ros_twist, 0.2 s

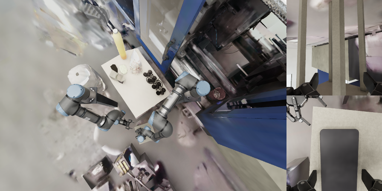R -460 10 552, 0 0 -100, 39 -92 0, 88. L -357 128 396, -33 -91 -23, 94 -34 0, 88. Camera -197 -26 2188, 17 0 -99, -2 -100 0

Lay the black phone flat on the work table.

right_twist: {linear: {x: 0.000, y: 0.000, z: 0.000}, angular: {x: 0.00, y: 0.00, z: 0.00}}
right_gripper: {position: 0.088}
left_twist: {linear: {x: 0.000, y: 0.000, z: 0.000}, angular: {x: 0.00, y: 0.00, z: 0.00}}
left_gripper: {position: 0.088}
